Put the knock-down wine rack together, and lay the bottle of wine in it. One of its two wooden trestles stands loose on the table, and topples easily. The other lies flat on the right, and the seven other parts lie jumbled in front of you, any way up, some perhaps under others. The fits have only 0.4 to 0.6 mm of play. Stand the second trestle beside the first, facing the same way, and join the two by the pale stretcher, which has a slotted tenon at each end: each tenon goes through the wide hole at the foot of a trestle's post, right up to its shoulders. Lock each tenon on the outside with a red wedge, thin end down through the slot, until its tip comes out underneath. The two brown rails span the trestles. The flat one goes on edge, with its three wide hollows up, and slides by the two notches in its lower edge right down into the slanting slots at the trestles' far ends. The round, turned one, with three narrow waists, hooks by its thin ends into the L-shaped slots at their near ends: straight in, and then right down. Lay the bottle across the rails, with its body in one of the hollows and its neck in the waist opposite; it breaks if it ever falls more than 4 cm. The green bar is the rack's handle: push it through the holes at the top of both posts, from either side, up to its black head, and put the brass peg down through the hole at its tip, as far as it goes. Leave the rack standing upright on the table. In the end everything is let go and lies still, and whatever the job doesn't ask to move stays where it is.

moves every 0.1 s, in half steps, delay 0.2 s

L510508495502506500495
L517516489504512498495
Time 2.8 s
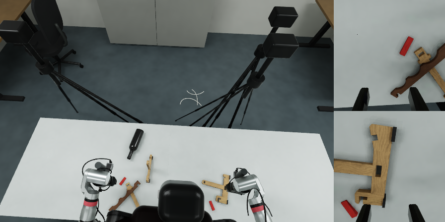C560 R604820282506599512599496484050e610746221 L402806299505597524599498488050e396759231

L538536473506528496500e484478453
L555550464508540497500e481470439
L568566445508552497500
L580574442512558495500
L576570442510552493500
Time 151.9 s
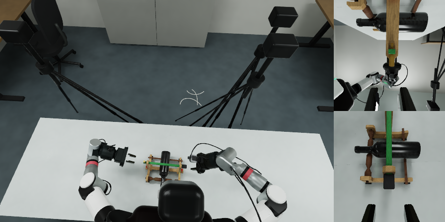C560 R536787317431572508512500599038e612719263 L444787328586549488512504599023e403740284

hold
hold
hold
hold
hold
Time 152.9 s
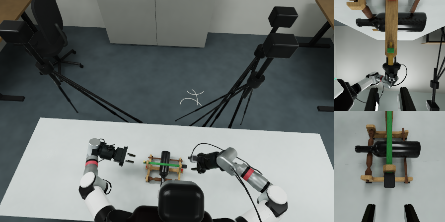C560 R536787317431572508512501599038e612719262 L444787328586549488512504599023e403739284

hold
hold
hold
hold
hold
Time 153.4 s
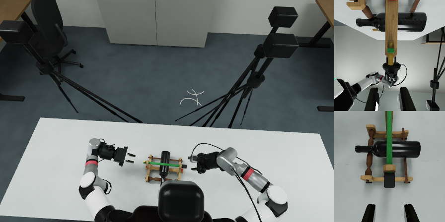C560 R536787317431572508512501599038e612719262 L444787328586549488512504599023e403739284

done
